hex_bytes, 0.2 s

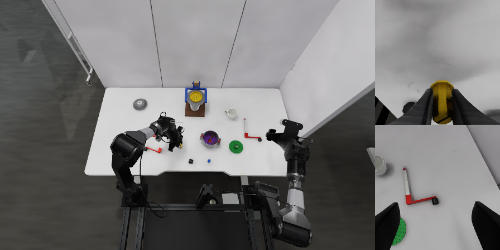R 425 791 380, 16 71 69, 96 6 -28, 74. L -40 978 402, 24 97 -9, 36 0 93, 18. Camera 1043, 1 88 47, 100 -1 0

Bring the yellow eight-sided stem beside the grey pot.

8008008008008008003DA6978C690A8397F38E1FFF
